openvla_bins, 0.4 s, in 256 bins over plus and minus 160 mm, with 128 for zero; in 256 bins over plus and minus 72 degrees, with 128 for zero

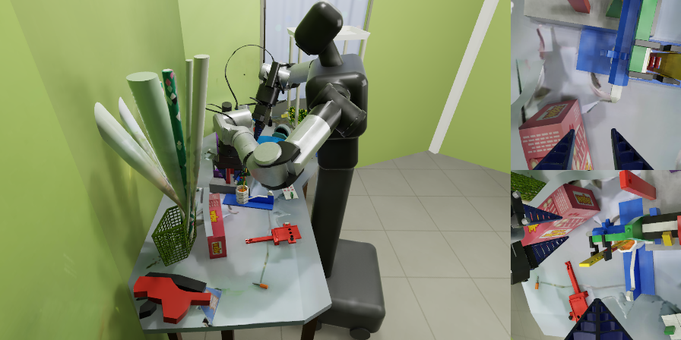R -5 -115 1252, -35 93 7, 23 1 97, 0. L -101 32 1212, -7 66 74, 100 6 4, 33. Camera 886, 0 -82 -57

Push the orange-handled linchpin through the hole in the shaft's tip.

128 128 128 128 128 128 0 132 176 91 129 108 111 83
